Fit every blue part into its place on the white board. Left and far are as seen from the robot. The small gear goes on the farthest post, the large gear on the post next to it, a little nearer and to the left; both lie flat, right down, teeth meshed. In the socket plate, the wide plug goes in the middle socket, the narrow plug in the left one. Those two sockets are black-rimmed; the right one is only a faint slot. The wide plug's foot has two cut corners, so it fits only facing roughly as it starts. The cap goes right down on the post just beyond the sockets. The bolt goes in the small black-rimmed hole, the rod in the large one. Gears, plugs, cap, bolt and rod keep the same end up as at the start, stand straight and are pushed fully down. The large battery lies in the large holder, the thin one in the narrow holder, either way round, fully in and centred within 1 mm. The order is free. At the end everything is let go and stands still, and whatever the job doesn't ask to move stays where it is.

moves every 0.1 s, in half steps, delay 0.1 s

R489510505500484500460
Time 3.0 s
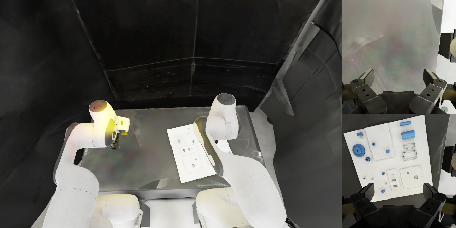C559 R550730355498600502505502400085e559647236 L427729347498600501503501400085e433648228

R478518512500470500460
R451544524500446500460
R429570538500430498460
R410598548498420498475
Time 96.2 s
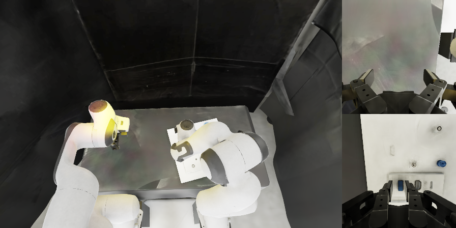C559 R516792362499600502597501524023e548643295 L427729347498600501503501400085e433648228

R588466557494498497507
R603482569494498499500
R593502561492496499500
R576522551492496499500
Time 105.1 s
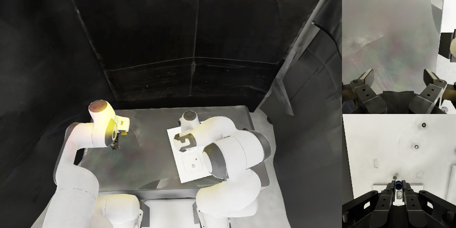C559 R522792371502600499597499526012e550644299 L427729347498600501503501400085e433648228

R483522508
R483518510
R483518510
R485518508
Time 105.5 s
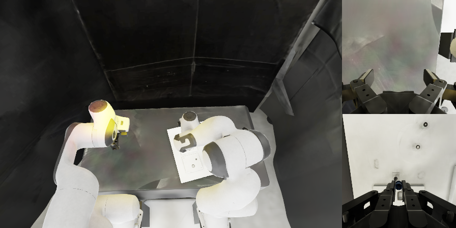C559 R522792371501600500597499526012e550644300 L427729347498600501503501400085e433648228

R489514507
R493508507
R497502510
R501496508
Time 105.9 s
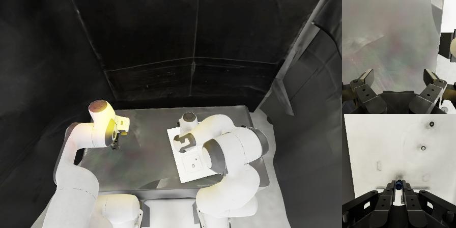C559 R520795371500600499597501526012e550645303 L427729347498600501503501400085e433648228

R502494504
R502496500
R502496496
R502496496
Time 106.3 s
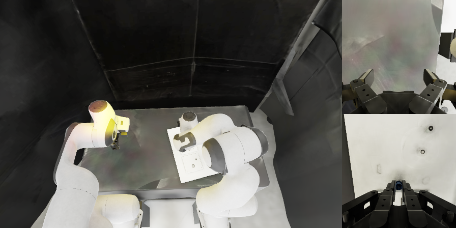C559 R520795372499600500597501525012e550646303 L427729347498600501503501400085e433648228

R502496496
R502496496
R502496496
R502496496
R502496496
R502496496
R502496496
R502496498
R502496498
R502496498
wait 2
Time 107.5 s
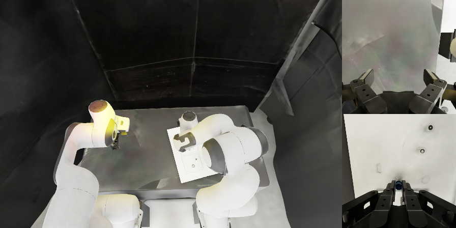C559 R520794372500600499597500525012e550645303 L427729347498600501503501400085e433648228

hold
R500502496
hold
hold
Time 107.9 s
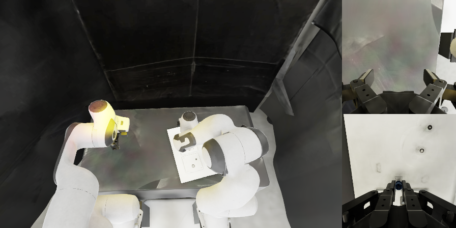C559 R520794372500600499597500525012e550645303 L427729347498600501503501400085e433648228

hold
R500506500
R500510498
R500512498
R498512500
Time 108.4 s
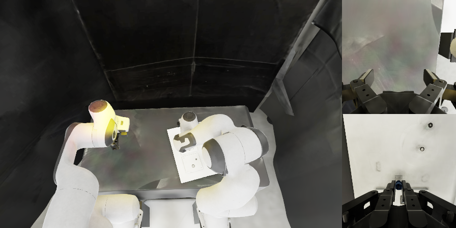C559 R520795371500600499597500526012e550645303 L427729347498600501503501400085e433648228

R498510502
R497508506
R497508506
R497508506
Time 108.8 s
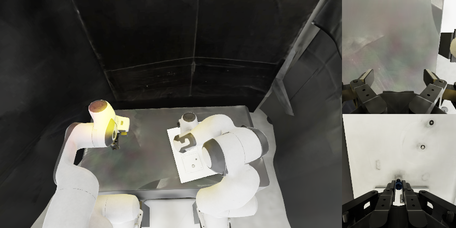C559 R521795370500600499597500526012e550645303 L427729347498600501503501400085e433648228

R497508506
R498508504
R498508502
R498508502
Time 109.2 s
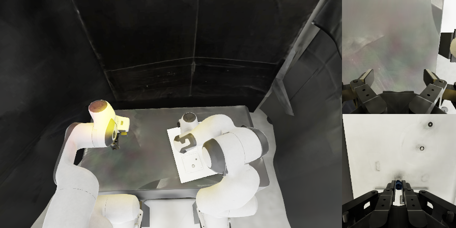C559 R521795371500600500597500526012e550645303 L427729347498600501503501400085e433648228

R498508502
R498506502
R498506502
R496506502
R496504503
R495504505
R493504507
R493504509
R493504509
R493504509
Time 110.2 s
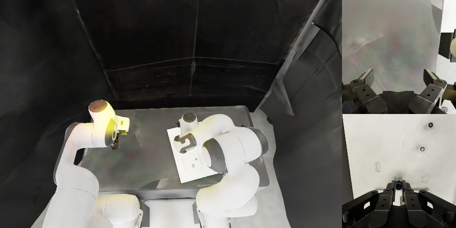C559 R520795371500600500597500525012e550646303 L427729347498600501503501400085e433648228

R495504507
R495502505
R495500505
R495496505
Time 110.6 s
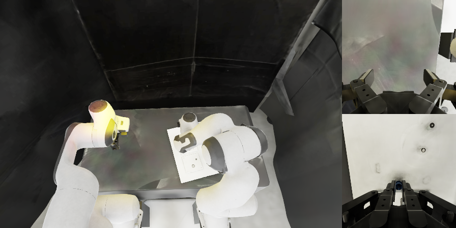C559 R520796372500600499597501525012e550646305 L427729347498600501503501400085e433648228

R495496505
R495496505
R495496505
R495496505
R495496505
R495496505
R495496505
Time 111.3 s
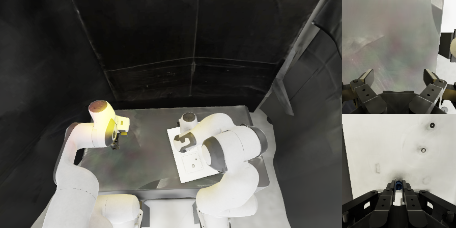C559 R520796372500600499597500525012e550646305 L427729347498600501503501400085e433648228

R495496505
R496496503
R498498502
R498500500
R500504500
R500506498
R500508498
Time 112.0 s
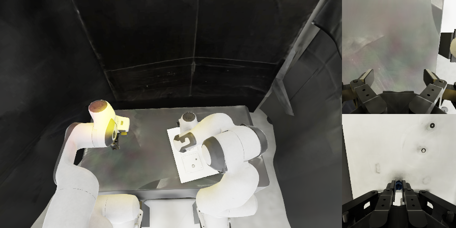C559 R520796372500600499597500525012e550646305 L427729347498600501503501400085e433648228

R500512496
R500510496
R500510498
R500510498
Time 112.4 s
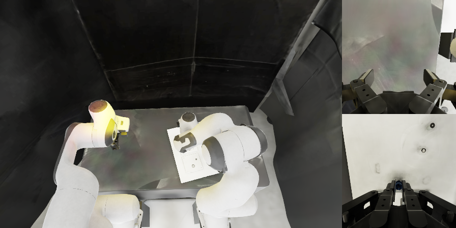C559 R520796372501600499597500526012e550646305 L427729347498600501503501400085e433648228

R500510498
R500510498
R500510498
R500510498
R500510498
R500504498500500502524
R500500498500500500524
R500500498500500500524
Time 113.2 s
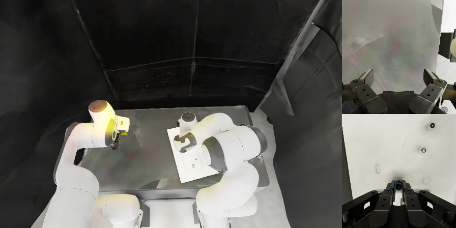C559 R520796372501600499597500526021e550646305 L427729347498600501503501400085e433648228

R503502494500500500515
R507492491
R511480489
R511466489
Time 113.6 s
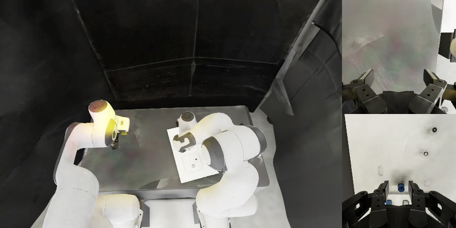C559 R519796373500600500597500526036e550646305 L427729347498600501503501400085e433648228

R514452488
R524442487
R536436488
R576444505496500500494
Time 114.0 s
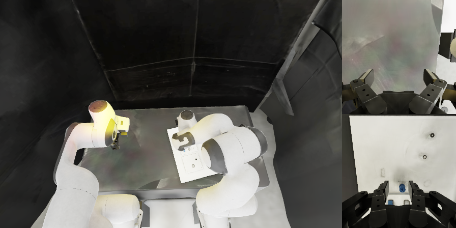C559 R518792374500600501597500525036e550645303 L427729347498600501503501400085e433648228

R611456519496502500494
R641472535496502502495
R658484543
R662492545496502503500
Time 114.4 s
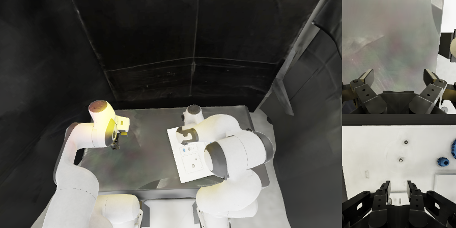C559 R533786382502600502597498524030e553644299 L427729347498600501503501400085e433648228

R655498549494502503500
R647504550493500505500
R643508553493500505500
R641512553493498505500
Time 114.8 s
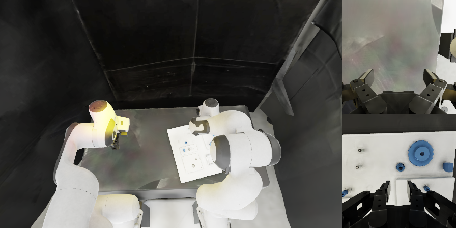C559 R556784391502600502598498521030e559645303 L427729347498600501503501400085e433648228

R639514553493498505500
R620524544494498503500
R600534536496498503500
R564540518496498503500
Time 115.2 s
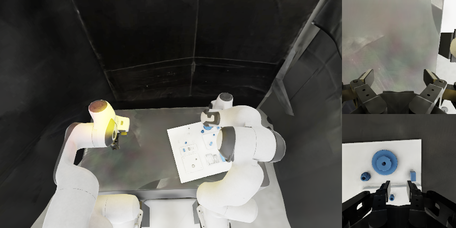C559 R575787400501600502598499519030e565649310 L427729347498600501503501400085e433648228

R538542502496496503500e516522534
R519528494496494503500e506512519
R511514491498494502500
R503502492
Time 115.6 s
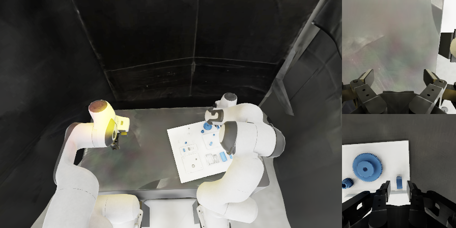C559 R579793402501600499598499519030e568653315 L427729347498600501503501400085e433648228

R503494492
R503494490
R505494489
R505494489
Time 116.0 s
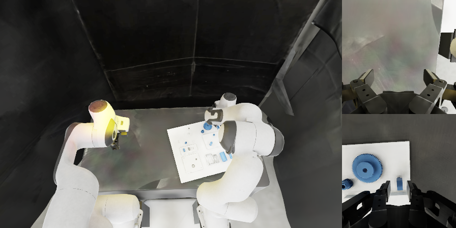C559 R579793402501600499598499520030e568653316 L427729347498600501503501400085e433648228

R503494490
R499494490
R497494492
R497494492
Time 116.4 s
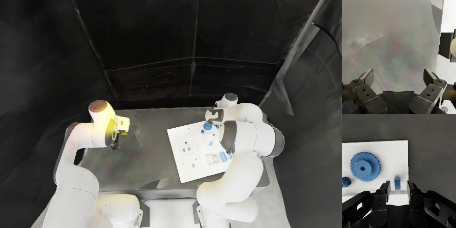C559 R580793402500600499598500521030e568653315 L427729347498600501503501400085e433648228

R497494492
R497494494
R498496496
hold
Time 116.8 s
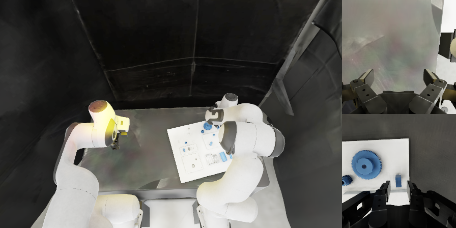C559 R580792401500600499598500521030e568652314 L427729347498600501503501400085e433648228

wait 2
R500502502
R500502502
R500502502
R500502502
R500502502
R500502502
R500502502
hold
R500510502
R502518504500498500500
R502518502
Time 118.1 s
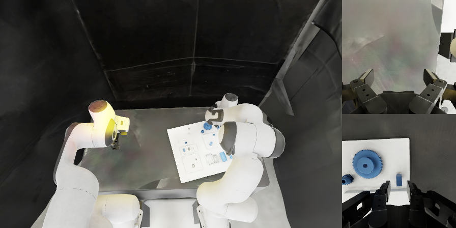C559 R579792400500600500598500521030e568652314 L427729347498600501503501400085e433648228

R502524502
R502528502500496500500
R502530502
R504526502
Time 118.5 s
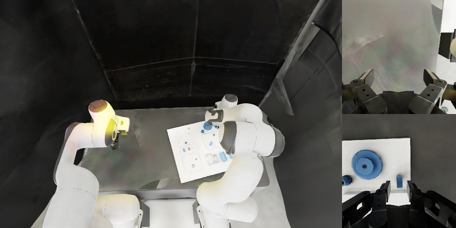C559 R579793400500600500598500521030e568653315 L427729347498600501503501400085e433648228

R504524502500494500500
R506522503498492500500
R506518503498494500500
R503514504
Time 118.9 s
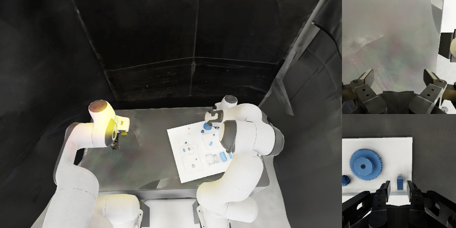C559 R579796400499600500597501524030e568654316 L427729347498600501503501400085e433648228

R503510506
R503510506
R503508506
R505508507
R505508507
R505506509
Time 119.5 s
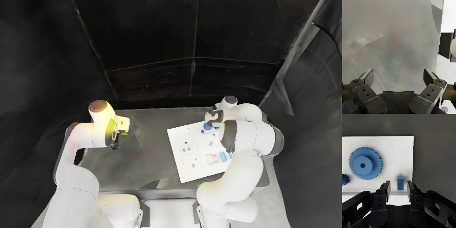C559 R579797400499600499597501524030e569654317 L427729347498600501503501400085e433648228

R503506506
R503502504
hold
hold
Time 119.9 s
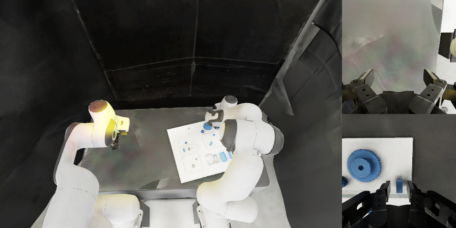C559 R579798401499600499597502524030e569655318 L427729347498600501503501400085e433648228

hold
hold
hold
hold
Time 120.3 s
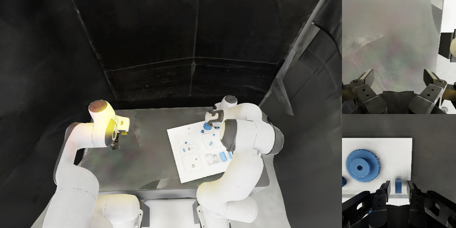C559 R580798401499600499597501525030e569655318 L427729347498600501503501400085e433648228

R500500498500500500470
R500500498500500500470
R500500498500500500470
R500500498500500500486
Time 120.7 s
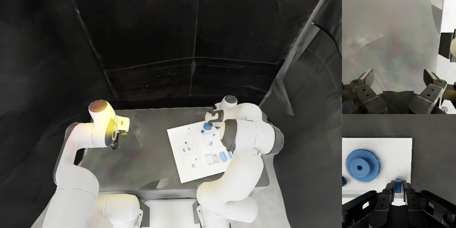C559 R580798401499600499597501525011e569655318 L427729347498600501503501400085e433648228

R500490498500500500489
R498478498500500500489
R498462496500500500489
R497446496
R477436477
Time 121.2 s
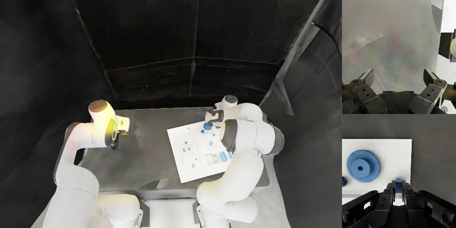C559 R580796402499600500597501525011e569654317 L427729347498600501503501400085e433648228

R455432458
R447442451
R433458436
R424472427498506502490
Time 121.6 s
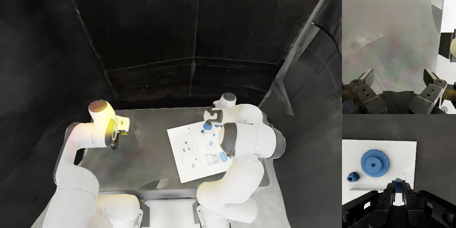C559 R575789400500600500596500528011e567650312 L427729347498600501503501400085e433648228

R417482420498506502490
R409486419500506502490
R407488422502508502490
R408486423502508502490
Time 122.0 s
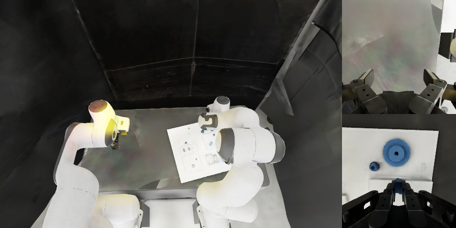C559 R563788390501600499596500528011e562646305 L427729347498600501503501400085e433648228

R410486423502508502490
R410486425502508502490
R412486425502508502490
R412486425504508502490
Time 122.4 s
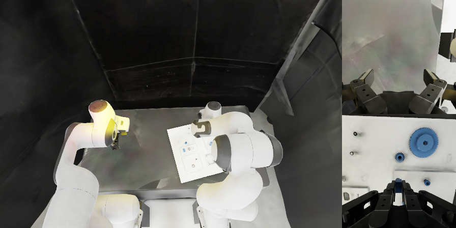C559 R552788382501600498596500528011e558644300 L427729347498600501503501400085e433648228

R414488425504508502490
R414488425504508502490
R416492426502508502490
R422494430502508502490
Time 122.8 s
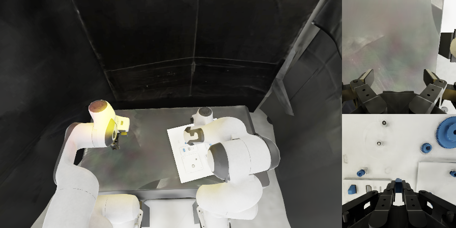C559 R540788373501600499596500528011e553642295 L427729347498600501503501400085e433648228

R433498438502508502490
R450498450502508502490
R465506460502508502490
R474512469502508502490
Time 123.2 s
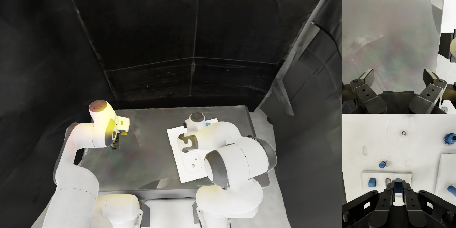C559 R529789365501600498596500528011e550641291 L427729347498600501503501400085e433648228

R477516473502508502490
R479518475502506502490
R481518478502506502490
R484518482
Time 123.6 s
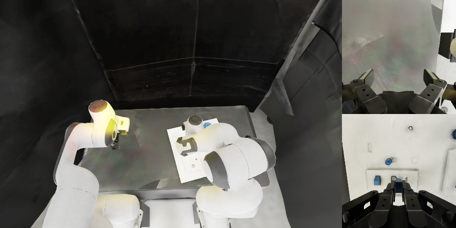C559 R528790363501600499596500527011e550641291 L427729347498600501503501400085e433648228

R488522486
R489524491
R491528491
R493526491
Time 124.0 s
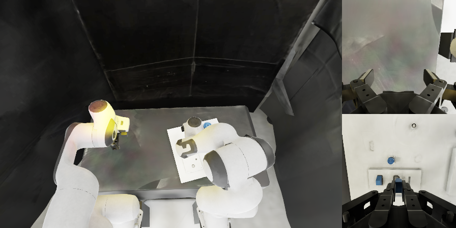C559 R527792362500600500596500526011e550642292 L427729347498600501503501400085e433648228

R495520493
R497514494
R498510496
R500508498
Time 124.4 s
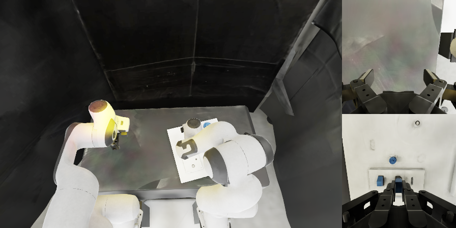C559 R526794361500600500596500526011e550642294 L427729347498600501503501400085e433648228

R500508498
R500508496
R498506496
R498504496
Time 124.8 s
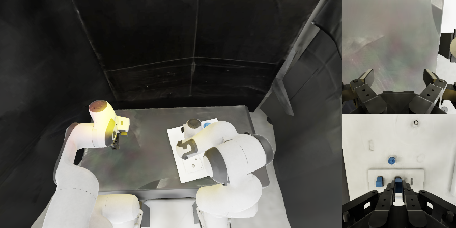C559 R526794361500600500597500525011e550643295 L427729347498600501503501400085e433648228

hold
hold
hold
hold
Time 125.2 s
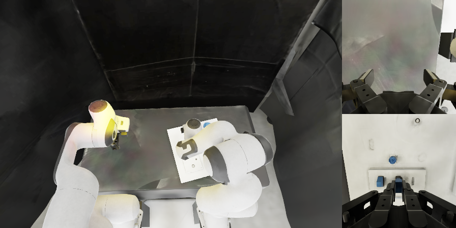C559 R526795361500600500597500525011e550643296 L427729347498600501503501400085e433648228

R502504500
R502510500
R502510500
R500508498
R498506500
hold
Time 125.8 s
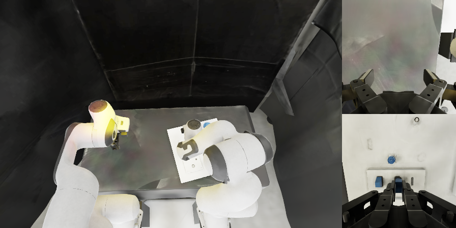C559 R526796361500600500597500525011e550643296 L427729347498600501503501400085e433648228

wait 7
R498502502
R496502503
R493502505
R493502507
R493502505
R493502505
R495500505
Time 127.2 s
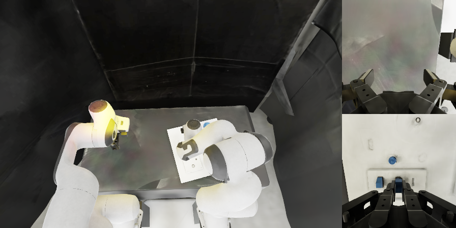C559 R526796361500600500597500524011e550643297 L427729347498600501503501400085e433648228

R495496505
R495496505
R495494505
R496494503
R496494503
R496494503
R496496503
